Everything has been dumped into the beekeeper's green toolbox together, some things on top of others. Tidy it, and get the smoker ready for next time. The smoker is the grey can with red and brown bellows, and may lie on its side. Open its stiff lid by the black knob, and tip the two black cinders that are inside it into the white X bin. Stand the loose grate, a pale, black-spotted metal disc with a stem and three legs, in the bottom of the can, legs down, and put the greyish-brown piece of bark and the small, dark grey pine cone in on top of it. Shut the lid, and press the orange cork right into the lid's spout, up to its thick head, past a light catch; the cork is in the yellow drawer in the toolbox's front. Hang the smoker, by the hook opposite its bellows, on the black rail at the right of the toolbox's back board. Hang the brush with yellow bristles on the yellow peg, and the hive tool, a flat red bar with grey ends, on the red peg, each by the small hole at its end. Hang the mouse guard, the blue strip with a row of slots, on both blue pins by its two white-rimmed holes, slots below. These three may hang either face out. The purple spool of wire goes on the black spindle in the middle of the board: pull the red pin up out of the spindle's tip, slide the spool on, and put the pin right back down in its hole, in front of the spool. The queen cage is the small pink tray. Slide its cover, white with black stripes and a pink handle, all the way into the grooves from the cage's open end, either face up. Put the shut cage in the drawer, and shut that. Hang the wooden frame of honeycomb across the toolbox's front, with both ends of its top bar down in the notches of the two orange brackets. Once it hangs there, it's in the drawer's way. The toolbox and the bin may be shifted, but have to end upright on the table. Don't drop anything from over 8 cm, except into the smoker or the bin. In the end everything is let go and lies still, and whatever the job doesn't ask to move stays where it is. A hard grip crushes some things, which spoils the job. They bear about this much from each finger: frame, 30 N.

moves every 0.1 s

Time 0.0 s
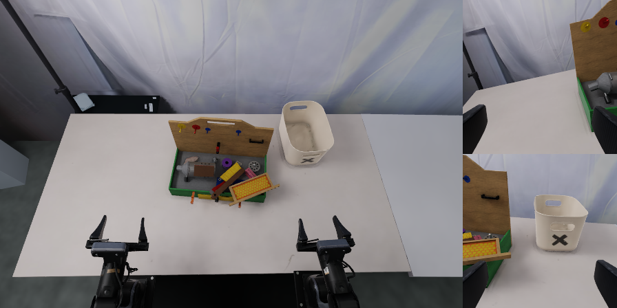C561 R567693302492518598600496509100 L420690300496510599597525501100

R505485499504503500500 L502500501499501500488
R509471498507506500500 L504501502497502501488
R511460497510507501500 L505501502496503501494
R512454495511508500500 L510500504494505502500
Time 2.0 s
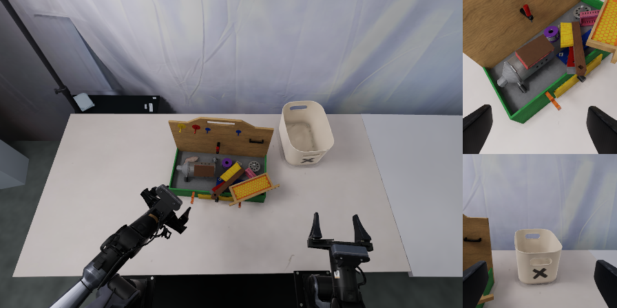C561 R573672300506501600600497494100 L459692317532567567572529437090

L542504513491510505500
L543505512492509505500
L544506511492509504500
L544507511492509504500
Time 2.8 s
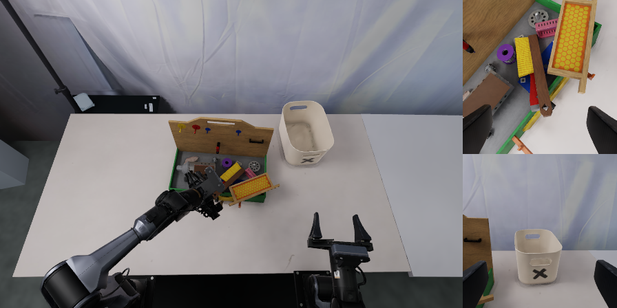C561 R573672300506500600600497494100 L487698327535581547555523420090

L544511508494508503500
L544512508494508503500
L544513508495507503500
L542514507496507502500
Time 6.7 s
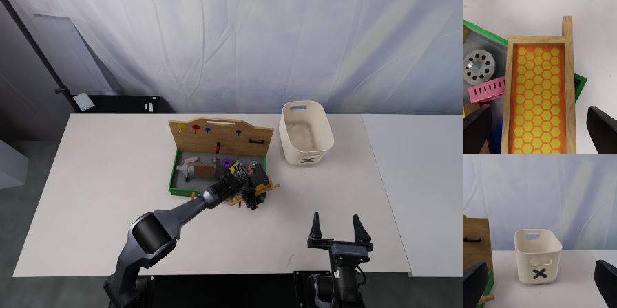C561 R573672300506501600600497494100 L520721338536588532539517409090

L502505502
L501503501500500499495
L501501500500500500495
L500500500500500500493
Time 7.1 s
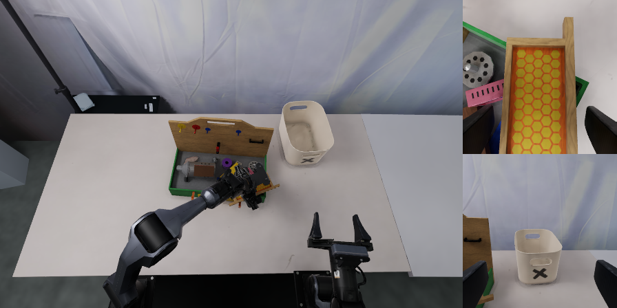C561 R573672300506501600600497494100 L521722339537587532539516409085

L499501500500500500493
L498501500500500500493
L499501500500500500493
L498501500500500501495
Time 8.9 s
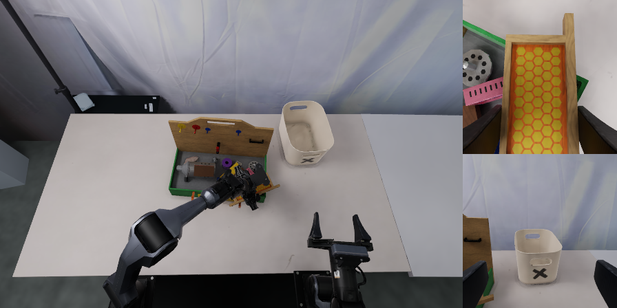C561 R573672300506501600600497494100 L521723338536588531539516409067

L501498501500500499495
L501498500500500500495
L501499500500500500506
hold
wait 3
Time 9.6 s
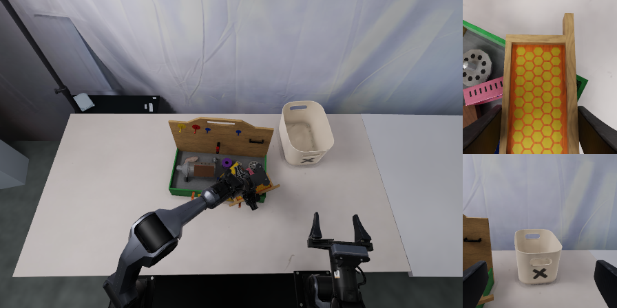C561 R573672300506501600600497494100 L521723338536588531539516409067

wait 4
L500495500
L500489500
L500477500
L499466500
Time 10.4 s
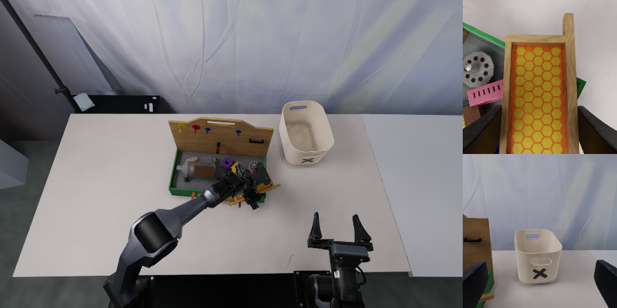C561 R573672300506501600600497494100 L521719338536588530538516409067

L489457498498496498500
L480454497496492497500
L469461498495489497500
L464468500495487497500
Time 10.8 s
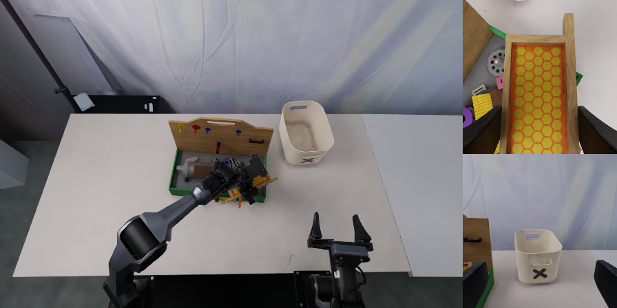C561 R573672300506501600600497494100 L515706338535588531545513412067

L461474499494486498500
L458481500495487500500
L457485502497488501500
L456486503499489502500
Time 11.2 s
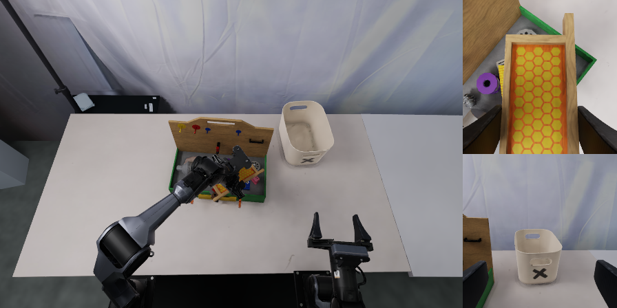C561 R573672300506501600600497494100 L502698339532589532557509418067

L467490503499492502500
L466492504501492503500
L462493506502492505500
L455493507502491506500
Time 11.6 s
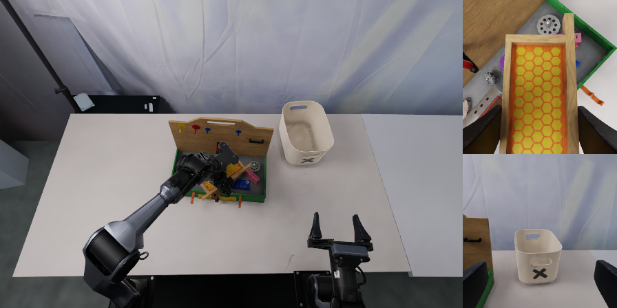C561 R573672300506501600600497494100 L491695340526590535563512423067

L464495506502493505500
L464496506502493505500
L461496507503493506500
L455496508503492507500
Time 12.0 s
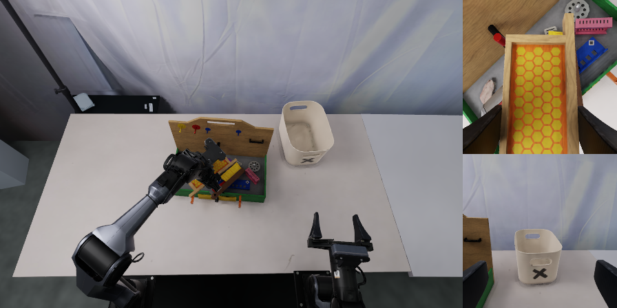C561 R573672300506501600600497494100 L479693343518590540567518428067

L464497507503493505500
L464498507503493506500
L461498508503493507500
L455498509504493508500
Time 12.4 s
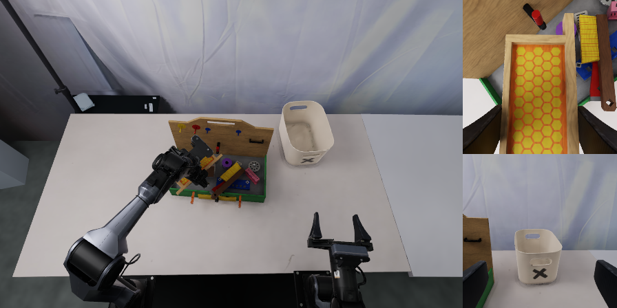C561 R573672300506501600600497494100 L467692346509590544571525434067

L463499507503494506500
L463500506503494506500
L461501508504494506500
L456501510504493507500
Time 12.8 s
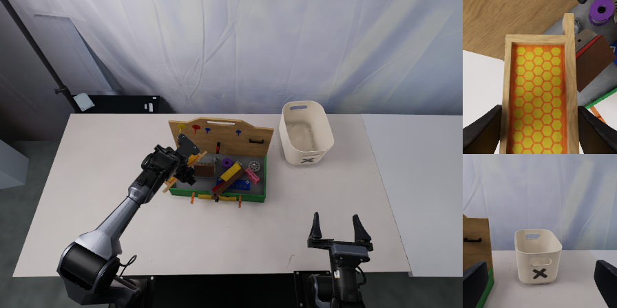C561 R573672300506501600600497494100 L455693348499589546573532439067

L466501509504495506500
L467503509504495505500
L464506510504494505500
L458508512503493505500
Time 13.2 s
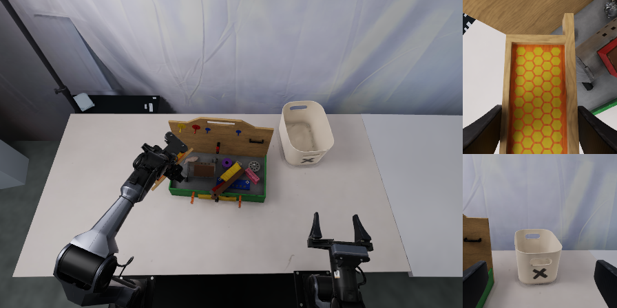C561 R573672300506501600600497494100 L443694350491587548575538445067

L468506509503495504500
L470511510502494502500
L470518512501494500500
L466523514501492499500
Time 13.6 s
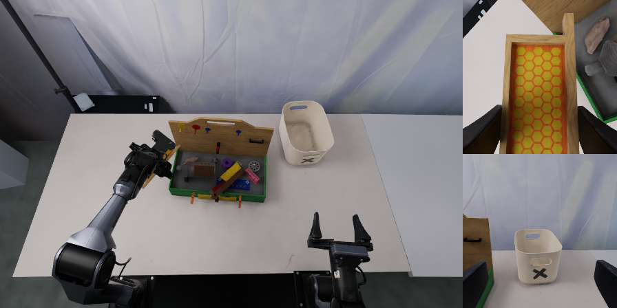C561 R573672300506501600600497494100 L432697354486586549578540452067

L475520510500495499500
L480524511500494496500
L481530513500492493500
L481534515500491491500
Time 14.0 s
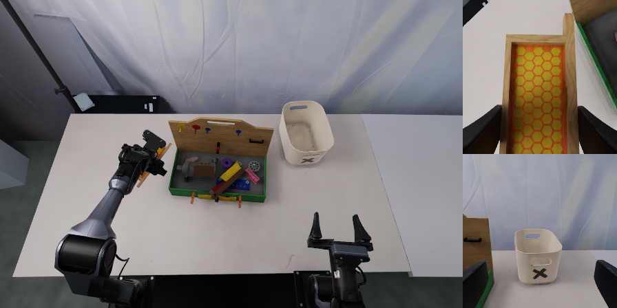C561 R573672300506501600600497494100 L424705358485586548583537459067

L483538515500488488500
L486539516501487485500
L491531512501489488500
L492531513502487487500
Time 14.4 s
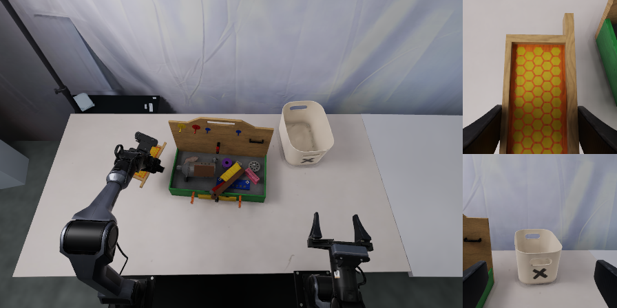C561 R573672300506501600600497494100 L419716363490588547592526470067

L492532514502485485500
L491535516503482482500
L490536515503481482500
L491534513503482485500
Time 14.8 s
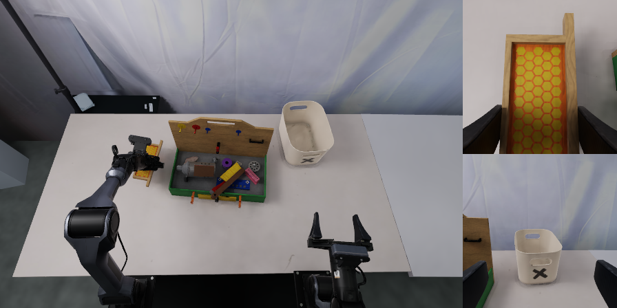C561 R573672300506501600600497494100 L417725367497588548598511487067

L492530511502485488500
L494521507502490492500
L496518503501494495500
L497517502501496498500
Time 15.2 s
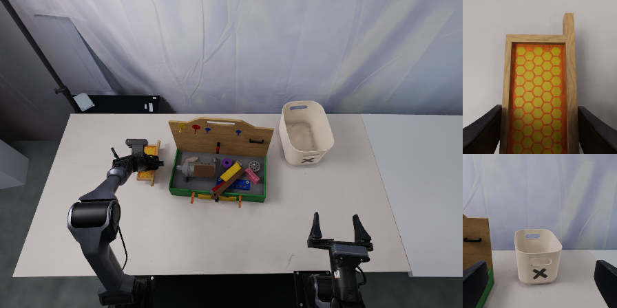C561 R573672300506501600600497494100 L415734370500587550600501500067

L498517500
L498517499
L499514498
L499513498
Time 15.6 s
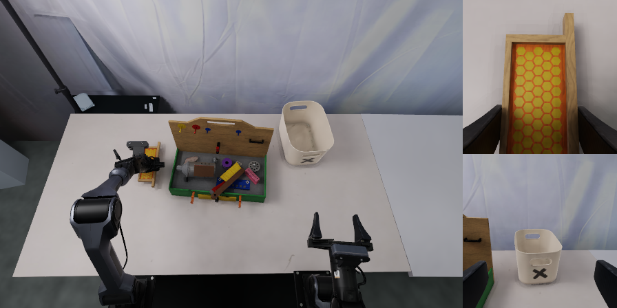C561 R573672300506501600600497494100 L414738370499587550600500501067

L499512498
L500510498
L499510498
L499511498
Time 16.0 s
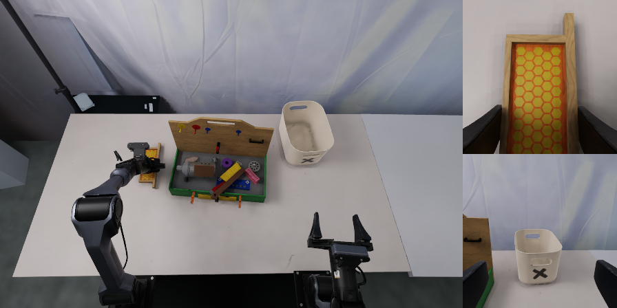C561 R573672300506501600600497494100 L414741370499587550600500501067

L499509498
L499507498
L499504498
L499503498
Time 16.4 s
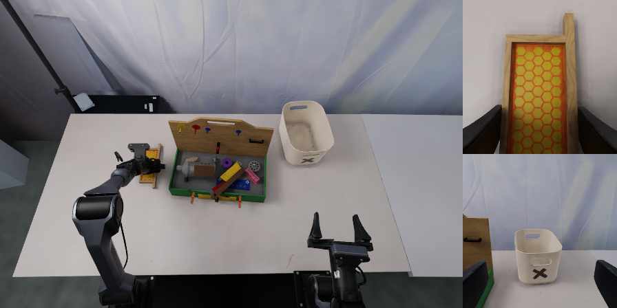C561 R573672300506501600600497494100 L414742370499587550600500501067

L499503498
L499503498
L499503498
L500502498
hold
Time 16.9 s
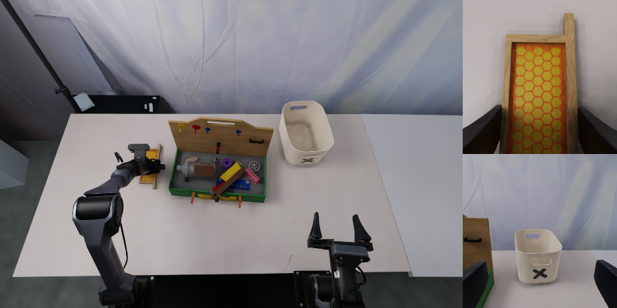C561 R573672300506501600600497494100 L414742370499587550600500502067

hold
L500501499500500500522
L500501499500500500522
L500500500500500500513
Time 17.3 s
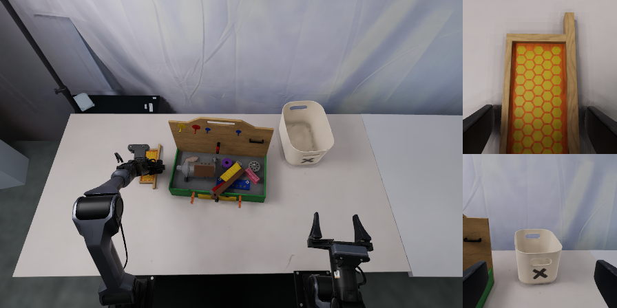C561 R573672300506501600600497494100 L414742370499587550600500502087

hold
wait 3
L500496498
L500492495
L500482489
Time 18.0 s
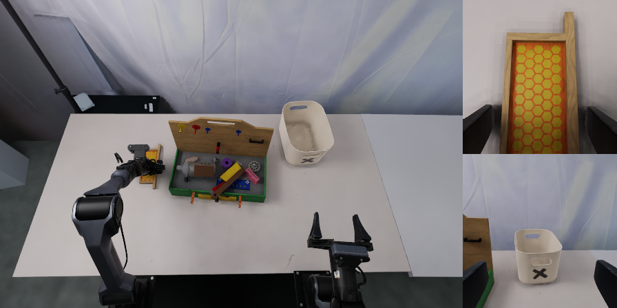C561 R573672300506501600600497494100 L414742369499587550600500502087

L501472484
L504466481501503502495
L507465480503505505495
L514467481506509508493
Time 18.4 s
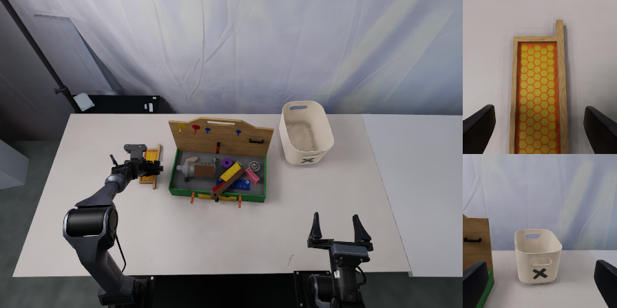C561 R573672300506501600600497494100 L415731364498585552600503499083

L521469482509512510493
L524469485512515511493
L525468487515516510493
L525469487516517508493
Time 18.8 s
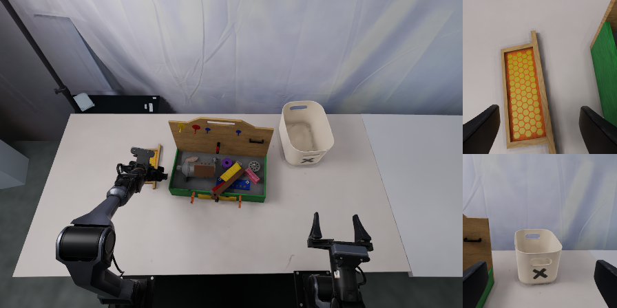C561 R573672300506501600600497494100 L423722358497578562597516484074

L525470486517517507493
L526473486516518504493
L526475486516519503493
L527479486514521500494
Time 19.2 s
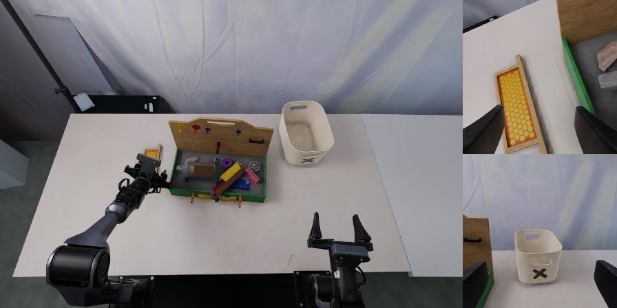C561 R573672300506501600600497494100 L429715354504568573593525472066

L528482486513523497500
L528488486510523496500
L526491488508522495500
L524493491507523495500
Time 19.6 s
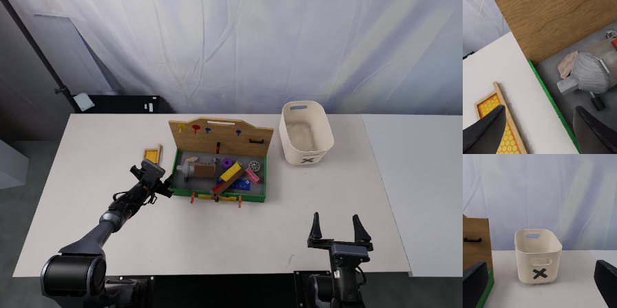C561 R573672300506501600600497494100 L439711349528557577582528450064

L522494493506523495500
L521498495505524497500
L520500497504524498500
L519498500505524499500
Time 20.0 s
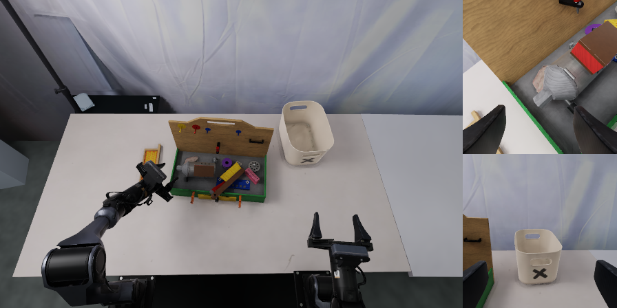C561 R573672300506501600600497494100 L445710348549551570567529432064

L518497501506523500500
L517497501507523500500
L516497500508523501500
L516497500509523502500
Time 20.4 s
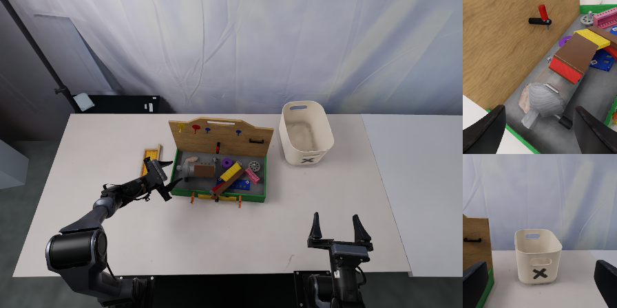C561 R573672300506501600600497494100 L450709349566546559549534419064

L516497499510523502500
L516497498511522502500
L515497497511522502500
L515498496511522502500
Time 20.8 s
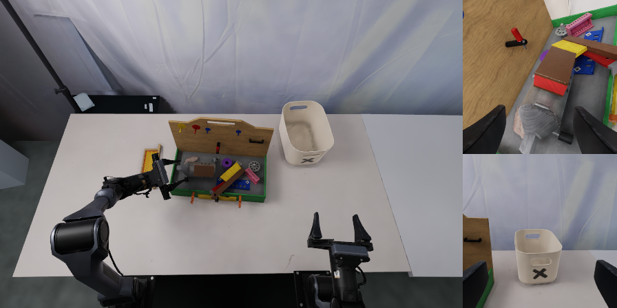C561 R573672300506501600600497494100 L456709348578542547527545415064

L515499496511521502500
L515501497509517502500
L514502498506513501500
L513502499503510501500
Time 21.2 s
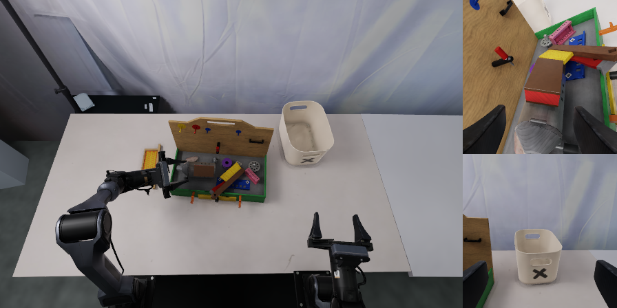C561 R573672300506501600600497494100 L459709348584540536511553416064

L512502499502508500500
L508502499502506500500
L508503500501504500500
L509503500500504501500
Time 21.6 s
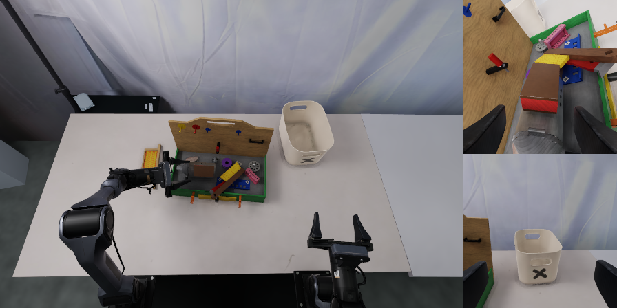C561 R573672300506501600600497494100 L462709348586539532507554416064

L510503501500504501500
L507502501
L504502500
L502502500
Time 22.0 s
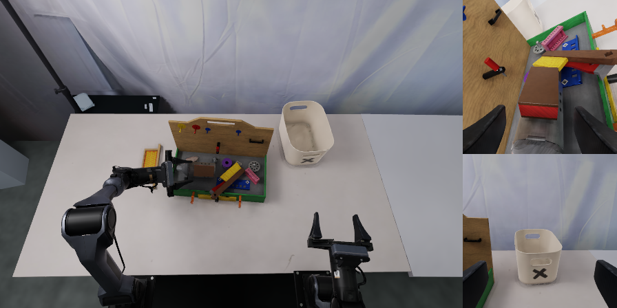C561 R573672300506501600600497494100 L463710349587539530504555417064

L502501500
L502501500
L502501500
hold
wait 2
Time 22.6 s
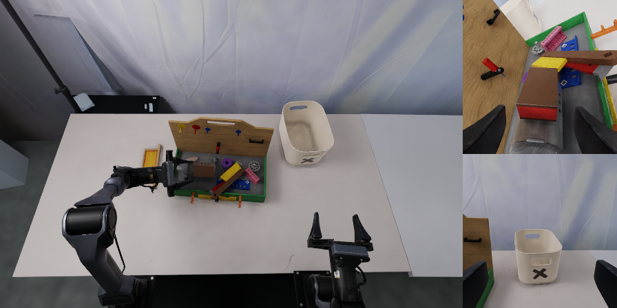C561 R573672300506501600600497494100 L464710349587540530504554416064

hold
L507503502
L514506504
L512505505
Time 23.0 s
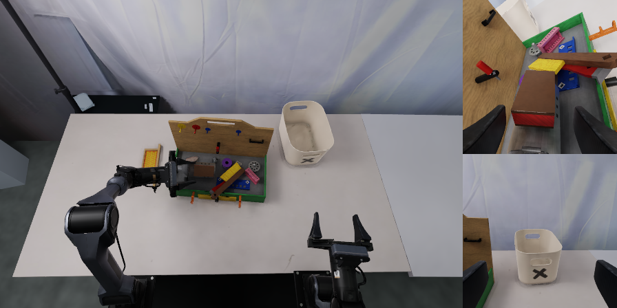C561 R573672300506501600600497494100 L466711348587540528502554416064

L512505507
L511504508501499499500
L511504508
L507502506
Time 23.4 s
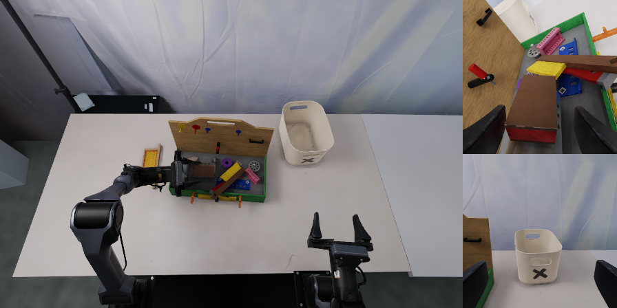C561 R573672300506501600600497494100 L471713350588540527502553415064

L506502506
L506502506
L507502506
L507502506
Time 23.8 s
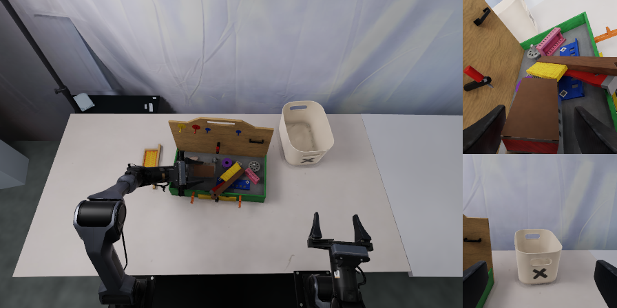C561 R573672300506501600600497494100 L473715350588540527502553415064

L507502506
L505501506
L502500505
L500499504
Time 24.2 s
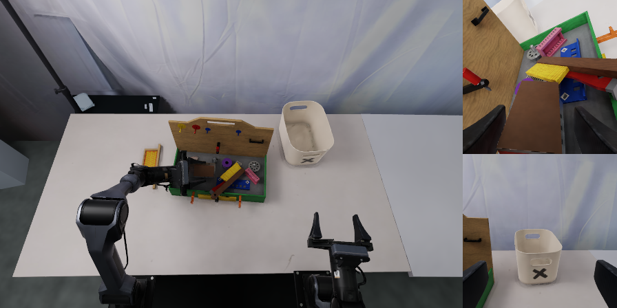C561 R573672300506501600600497494100 L475715351588540527502553415064

L499499504
L499499504
L499499504
L499499503
hold
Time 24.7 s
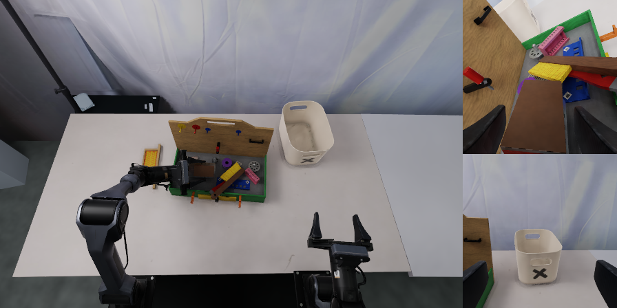C561 R573672300506501600600497494100 L475715352587540528503554416064

hold
hold
hold
L500500500500500500460
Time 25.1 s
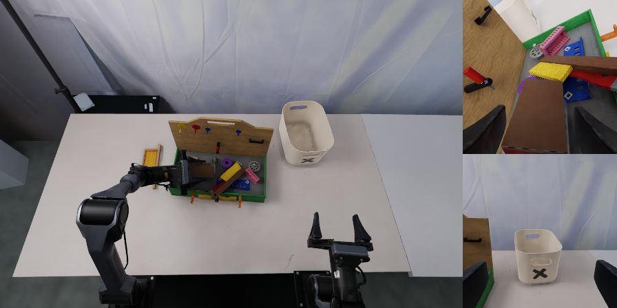C561 R573672300506501600600497494100 L475715352587540529503554416056

L500500500500500500460
L500500500500500500460
L500500500500500500461
L500500500500500500461
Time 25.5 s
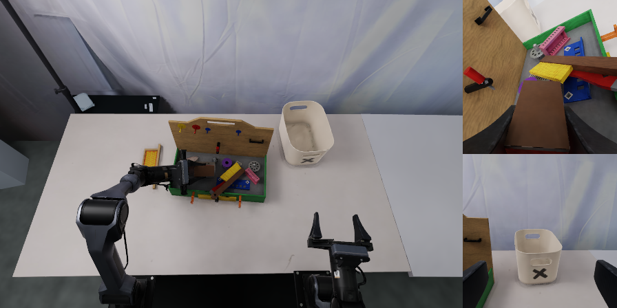C561 R573672300506501600600497494100 L475715352587539529503554416040

L500500500500500500461
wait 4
L500496498
L500491497
L499480492
L499469488
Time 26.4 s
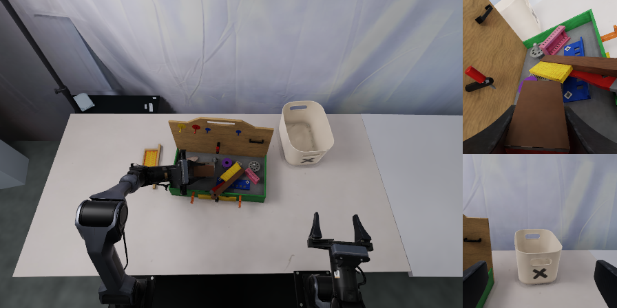C561 R573672300506501600600497494100 L474714351586541529503553415041

L502465485501498501490
L504466485503496503490
L506478486504492508490
L507488486506489511490
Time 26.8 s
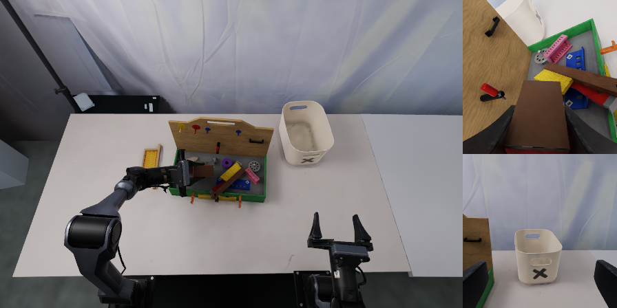C561 R573672300506501600600497494100 L475706347581546536505556417041

L507493485508487514490
L507493485509485514490
L507487483511485514490
L508483480512485514490
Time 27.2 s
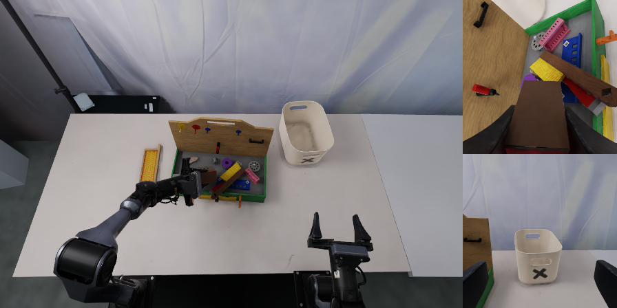C561 R573672300506501600600497494100 L478706341565556551506563423041

L511478474512487513490
L513476470512489512490
L509479478509492508490
L511482478506494507490
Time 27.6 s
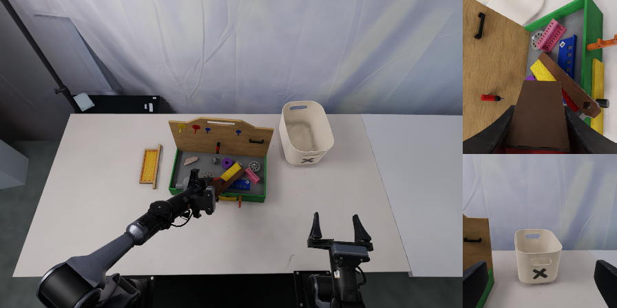C561 R573672300506501600600497494100 L483701332551559563503572431041

L514483477504495506490
L512485480502497505490
L511485481501499505490
L516487478500501507490
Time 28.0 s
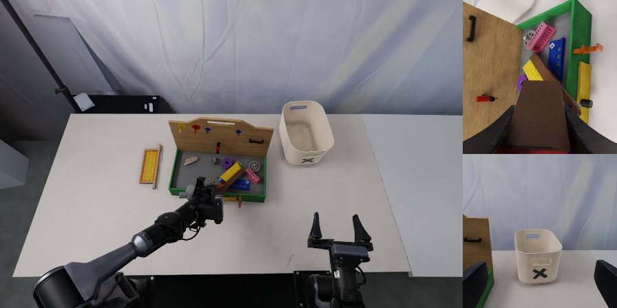C561 R573672300506501600600497494100 L487701324542563565500571430041

L523489471499503510490
L523490472498503510490
L521499472496504513490
L519508473494504517490
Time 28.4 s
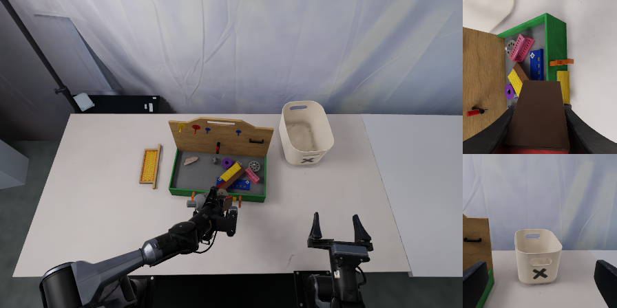C561 R573672300506501600600497494100 L494701314535572560488566426041

L515515475493505520490
L511518477492505520490
L506519482492504520490
L503520485492504521490
